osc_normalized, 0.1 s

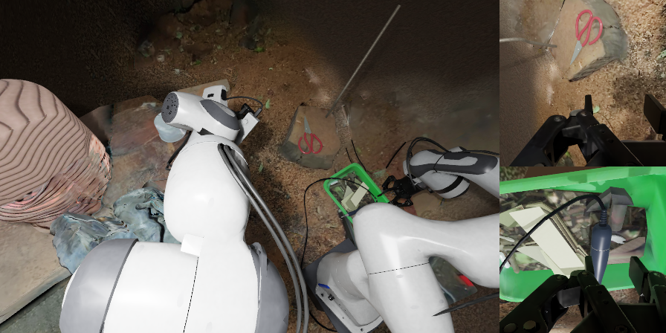R 112 -669 152, 8 44 -90, -99 17 -1, 40. L 538 -256 474, 6 -64 -77, -6 77 -64, 55. Camera 116 -2 1186, 37 -23 -90, -52 -85 0

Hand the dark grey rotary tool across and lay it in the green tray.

[0.000, 0.000, 0.000, 0.000, 0.000, 0.000, 0.08, 0.000, 0.000, 0.000, 0.000, 0.000, 0.000, -0.25]
